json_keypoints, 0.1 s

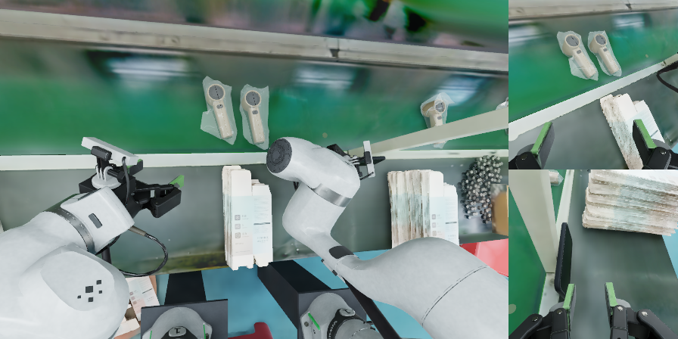R 453 -229 135, -7 -81 -58, -97 -7 21, 34. L 447 264 261, 45 -52 -72, -33 -85 41, 85. Camera 431 219 854, 4 -23 -97, 1 -97 23
{"right": {"points": [461.3, -131.7, 204.9, 478.7, -226.8, 129.1, 426.5, -230.4, 140.5]}, "left": {"points": [392.6, 327.0, 347.5, 429.4, 219.6, 282.1, 463.9, 308.9, 239.1]}}

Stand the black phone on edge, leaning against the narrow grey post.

{"right": {"points": [437.3, -131.5, 218.2, 453.0, -226.6, 141.7, 400.1, -229.3, 153.5]}, "left": {"points": [392.3, 327.2, 347.2, 429.0, 219.5, 282.1, 463.8, 309.3, 238.8]}}
